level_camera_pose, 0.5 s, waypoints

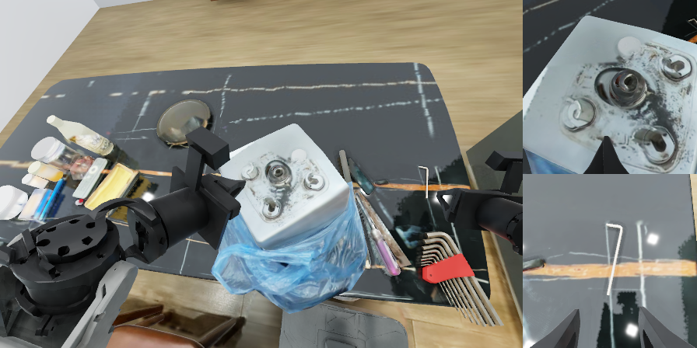R 325 477 148, -1 78 62, 99 10 -11, 42. L -89 300 128, 47 67 57, 76 2 -64, 0. Camera 556, -16 89 44, 98 18 0
R581619287499578562599510489042 L478575282547567557576502436000

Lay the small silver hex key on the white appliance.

R581621290499579562599510488042 L478575282547568557576501436000
